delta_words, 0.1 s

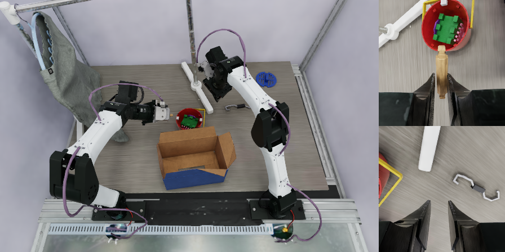R 115 816 627, -12 93 35, 79 -13 61, 25. L -120 780 508, 76 59 28, -1 44 -90, 14. Camera 950, -1 86 51, 100 2 0

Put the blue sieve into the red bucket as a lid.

R right 33 down 1 away 37 tipaway 5 cw 9 open 1 L right 3 down 16 away 3 tipnear 4 cw 2 tipleft 7 close 14
